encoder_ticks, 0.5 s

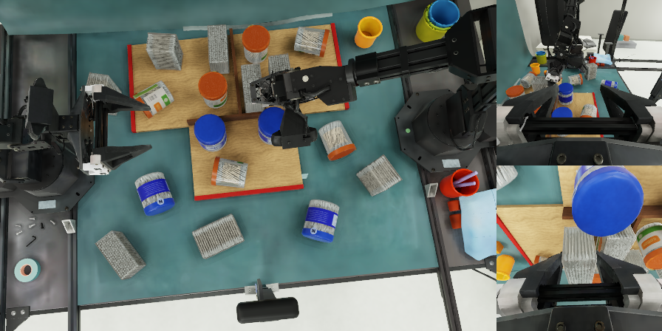R joints -5 10 17 -24 64 -86, 112 -95 107, 36 -1 -93, -2 100 -2, 45. L joints -2 -56 69 -2 -8 -1, -7 181 284, -3 -100 -8, -100 2 4, 66. Camera -236 12 930, 21 -1 -98, -10 -99 -1
1986,2159,2247,1778,2772,1066,45,2030,1412,2828,2026,1953,2042,66

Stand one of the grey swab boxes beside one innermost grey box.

1982,2202,2285,1753,2687,1110,24,2030,1412,2828,2026,1953,2042,66
